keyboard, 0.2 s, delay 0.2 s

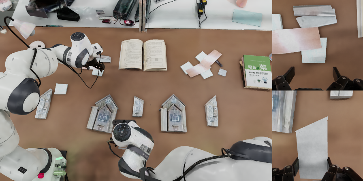R -83 1045 112, -5 100 0, 100 5 1, 62. L -290 1062 585, 3 100 0, 98 -3 -19, 87. Camera 1129, -1 93 38, 100 1 0

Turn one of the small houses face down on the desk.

R> d2 f21 s4 x40
